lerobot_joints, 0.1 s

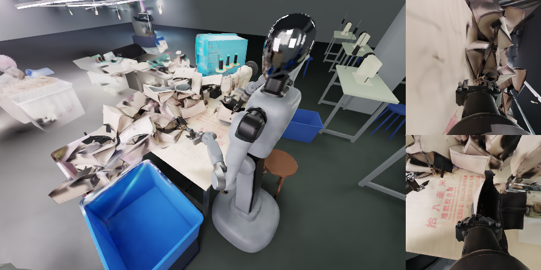R joints -79 -22 8 134 115 -18 28, 339 -334 137, 41 6 -91, 12 -99 -1, 9. L joints 66 -74 8 -95 -106 -33 -17, 564 40 45, 92 -12 -37, 37 -5 93, 59. Camera -168 753 928, 45 -59 -67, -79 -61 1
{"right_j1.pos": -79.1, "right_j2.pos": -21.7, "right_j3.pos": 7.8, "right_j4.pos": 133.6, "right_j5.pos": 115.4, "right_j6.pos": -17.9, "right_j7.pos": 28.0, "right_grip.pos": 9, "left_j1.pos": 66.3, "left_j2.pos": -73.9, "left_j3.pos": 7.6, "left_j4.pos": -94.8, "left_j5.pos": -106.0, "left_j6.pos": -32.7, "left_j7.pos": -17.5, "left_grip.pos": 58}

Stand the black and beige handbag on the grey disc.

{"right_j1.pos": -80.6, "right_j2.pos": -19.6, "right_j3.pos": 7.9, "right_j4.pos": 132.2, "right_j5.pos": 113.4, "right_j6.pos": -17.4, "right_j7.pos": 28.4, "right_grip.pos": 0, "left_j1.pos": 66.3, "left_j2.pos": -73.9, "left_j3.pos": 7.5, "left_j4.pos": -94.8, "left_j5.pos": -106.0, "left_j6.pos": -32.7, "left_j7.pos": -17.5, "left_grip.pos": 59}
